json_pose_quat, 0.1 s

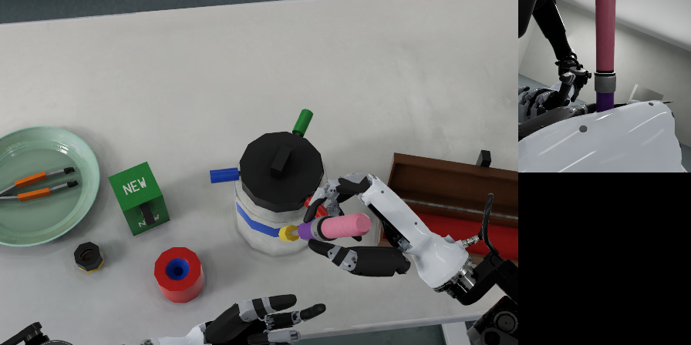R 342 -10 256, -18 95 25, 92 7 39, 17, tips -26 120 184, -32 163 205, -38 125 157, -59 130 148, -79 136 140. L 267 4 242, 29 -76 58, 4 -59 -80, 48, tips 9 108 196, 10 188 202, 23 127 151, 45 133 145, 66 138 140. Camera 82 64 888, 47 -4 -88, -8 -100 0
{"right": {"position": [0.342, -0.010, 0.256], "rotation": [0.493, -0.287, -0.540, -0.618], "gripper": 0.017, "thumb": [-0.026, 0.120, 0.184], "index": [-0.032, 0.163, 0.205], "middle": [-0.038, 0.125, 0.157], "ring": [-0.059, 0.130, 0.148], "little": [-0.079, 0.136, 0.140]}, "left": {"position": [0.267, 0.004, 0.242], "rotation": [0.083, -0.123, 0.443, -0.884], "gripper": 0.048, "thumb": [0.009, 0.108, 0.196], "index": [0.010, 0.188, 0.202], "middle": [0.023, 0.127, 0.151], "ring": [0.045, 0.133, 0.145], "little": [0.066, 0.138, 0.140]}}

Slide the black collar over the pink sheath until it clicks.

{"right": {"gripper": 0.000, "thumb": [-0.026, 0.119, 0.185]}, "left": {"position": [0.275, 0.020, 0.210], "rotation": [0.128, -0.043, 0.508, -0.851], "gripper": 0.054, "thumb": [0.009, 0.109, 0.196]}}
